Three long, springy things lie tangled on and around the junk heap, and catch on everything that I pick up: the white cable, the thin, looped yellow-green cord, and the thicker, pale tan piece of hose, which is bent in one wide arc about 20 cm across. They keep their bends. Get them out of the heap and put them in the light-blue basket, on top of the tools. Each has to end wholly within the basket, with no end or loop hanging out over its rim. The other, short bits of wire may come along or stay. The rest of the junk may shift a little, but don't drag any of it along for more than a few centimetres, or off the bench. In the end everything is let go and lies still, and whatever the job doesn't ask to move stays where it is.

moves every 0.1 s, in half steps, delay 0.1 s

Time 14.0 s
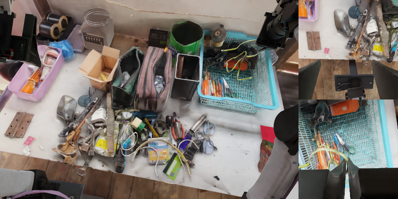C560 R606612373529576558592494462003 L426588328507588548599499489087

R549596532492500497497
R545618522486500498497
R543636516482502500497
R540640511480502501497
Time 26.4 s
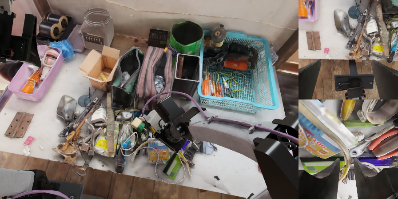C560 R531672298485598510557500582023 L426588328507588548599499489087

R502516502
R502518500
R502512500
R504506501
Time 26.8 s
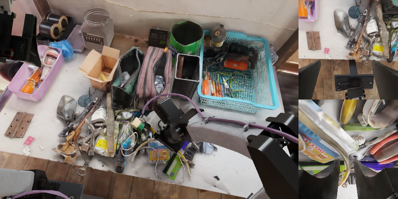C560 R531674298485598510557500582023 L426588328507588548599499489087

R504500501
hold
R503500504
R503500504
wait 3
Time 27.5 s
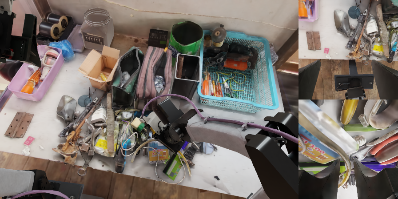C560 R531675298485598510557500582023 L426588328507588548599499489087

hold
R502498502502500498477
R500498502502498500477
R500498502502498500491
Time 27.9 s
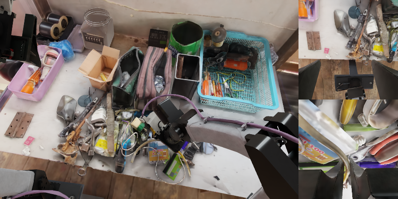C560 R531675298485598510558500582007 L426588328507588548599499489087

R500498500500498500493
R500498500500498500493
R500498500500498500493
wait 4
R498482500
R498464500
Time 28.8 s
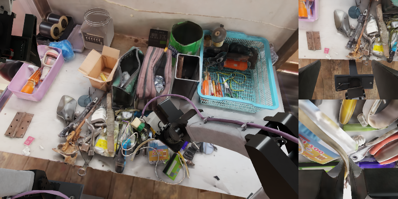C560 R532675298486599509557500582007 L426588328507588548599499489087

R495436507
R483408521509500507493
R474390532514500512493
R474388530516500512493
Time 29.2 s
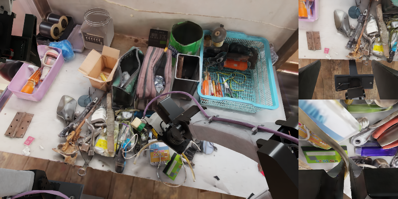C560 R533666295489599505557502582007 L426588328507588548599499489087

R479394525513500510493
R483396521511500509493
R483424521511500509493
R483450521511500509494
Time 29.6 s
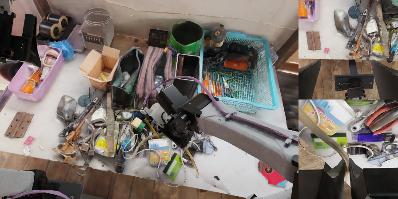C560 R532652297488599508557501582007 L426588328507588548599499489087

R486470516509500507494
R489476512507500505494
R488476514507500505494
R488476514507500505494
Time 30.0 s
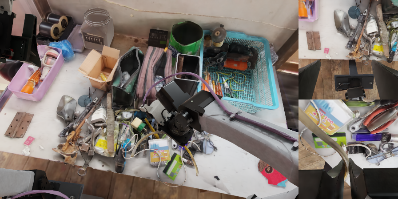C560 R532651297487599508557500582007 L426588328507588548599499489087

R489480512507500505494
R495486505
R496492503
R498496502
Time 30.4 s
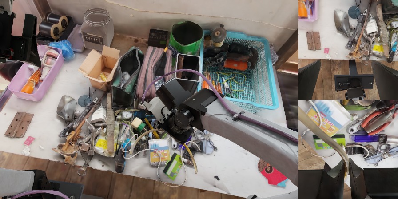C560 R531649299485598511557499582007 L426588328507588548599499489087

hold
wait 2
R519488509502508500494
R539476517504514499494
R552464527506520501494
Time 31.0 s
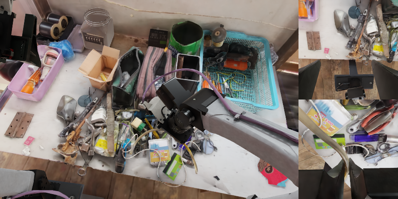C560 R532647298486598511558499581007 L426588328507588548599499489087

R559460536508526501494
R564460542508528501494
R567462545508530501494
R569464549508532503494
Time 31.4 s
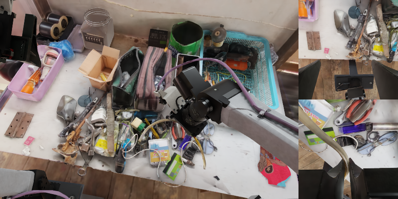C560 R542640304487598517570496572007 L426588328507588548599499489087

R570466553506534503494
R570470553506534503494
R564474552506532503494
R564482554503536506494
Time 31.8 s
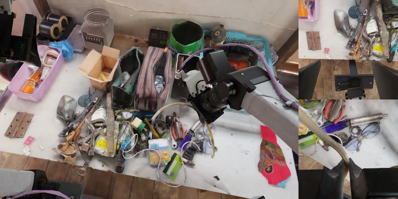C560 R553633313489596525581494558007 L426588328507588548599499489087

R564488556501540506494
R553498549497536506494
R551508548495538509494
R554508553495544511494
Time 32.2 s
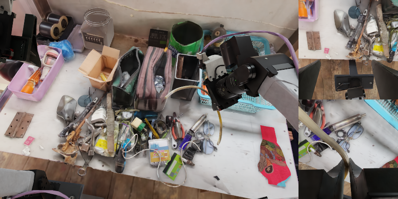C560 R562629322492595531591494542007 L426588328507588548599499489087

R544510542495536509494
R542514543493540511494
R545514548494544513494
R554518557494552515494
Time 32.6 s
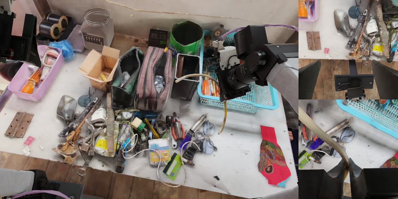C560 R570627330495594534597497523007 L426588328507588548599499489087

R556520555492556515494
R551524552492556517494
R549526552492558517494
R549528550492558517494
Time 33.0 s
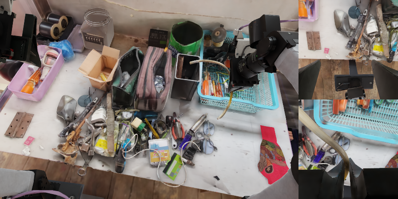C560 R579627340499594534600503496007 L426588328507588548599499489087

R549530548492558515494
R549534546492560515494
R548536544492560515494
R557544549490554513494
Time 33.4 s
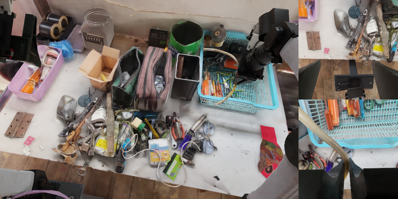C560 R586628347501594533595510469007 L426588328507588548599499489087

R565550552489548510494
R558550545489536508494
R560560538489532506494
R562564540489530506494
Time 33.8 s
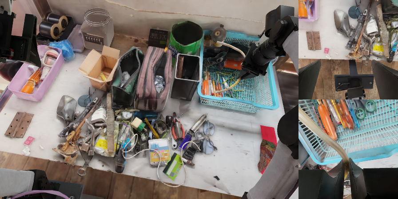C560 R594632355503595530587512452007 L426588328507588548599499489087

R568572541489530506494
R569590531487532506494
R563600520487534506494
R556604511485536506494
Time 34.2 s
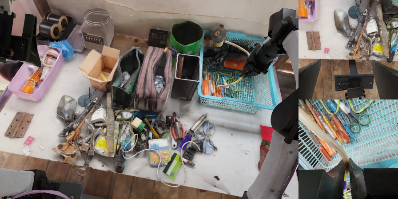C560 R603641361505596526579512440007 L426588328507588548599499489087

R547606504487538506494
R538604495489538506494
R530598482487534506494
R522600469481530507494
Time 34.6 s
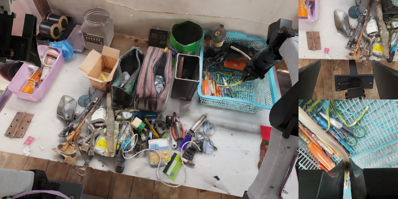C560 R607651363507597524569513428007 L426588328507588548599499489087

R519584473483524506494
R515582474483522506494
R513582474484520504494
R512582472484518504494
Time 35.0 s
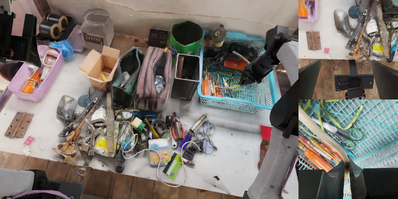C560 R608656363508597522562513423007 L426588328507588548599499489087

R512580470482516504494
R514574472484516504494
R514574472484516504494
R514576470484516504494
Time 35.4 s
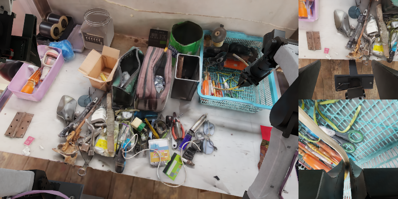C560 R608659362508598521558512420007 L426588328507588548599499489087

R514574470484514504494
R512568470484512504494
R512562472484510504494
R513558474484508504494
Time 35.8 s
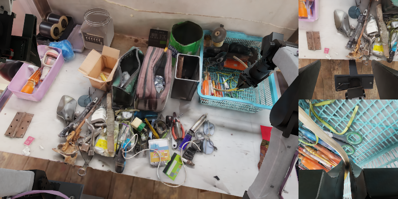C560 R608661361508598520556512418007 L426588328507588548599499489087

R513558474486508504494
R513554476486508502494
R511544478488506502494
R506528485492504501494
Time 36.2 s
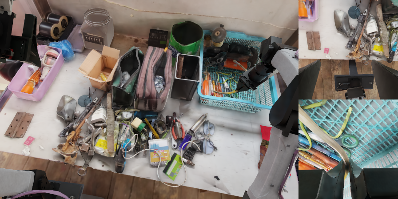C560 R610667359507599515553508416007 L426588328507588548599499489087

R501512492
hold
hold
hold
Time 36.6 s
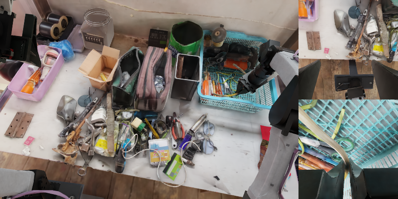C560 R610668358507599513553507415007 L426588328507588548599499489087

R500500500500498500522
R500500500500498500522
R500500500500500500517
hold
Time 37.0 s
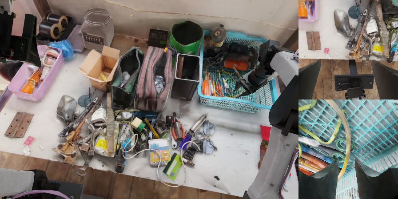C560 R610668358507599513553507415027 L426588328507588548599499489087

hold
hold
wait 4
R489466495500494500500
R481430492498490498500
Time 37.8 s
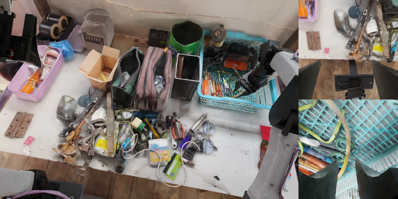C560 R610668357507599512553506415027 L426588328507588548599499489087

R460394489500480498500
R450362505509470495500
R428350502515462492500
R441372514519470493500
